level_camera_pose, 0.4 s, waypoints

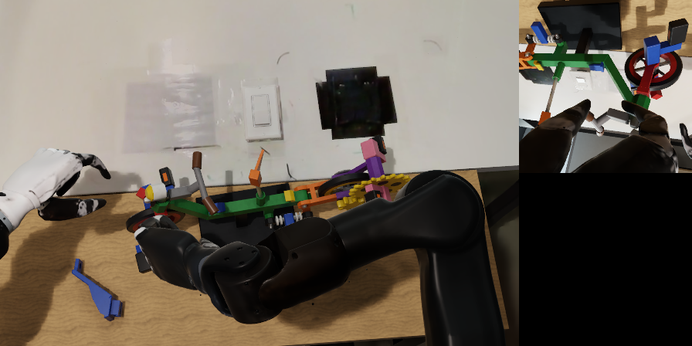R -97 878 227, 9 82 57, -99 14 -4, 30, tips 15 86 170, 14 133 189, 6 91 124, -8 97 116, -31 110 118. L -232 910 319, 66 75 2, 15 -16 97, 30, tips -12 95 163, -12 148 170, -3 110 116, 11 112 111, 35 114 109. Camera 1118, 0 94 35, 100 0 0
R476720307509582557401514496030t500500500i500500500m500500500r500500500l500500500 L442728330566575502515484597030t500500500i500500500m500500500r500500500l500500500

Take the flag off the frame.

R493705323518589542403509520037 L442728330566575502515484597037t500501500i500499500
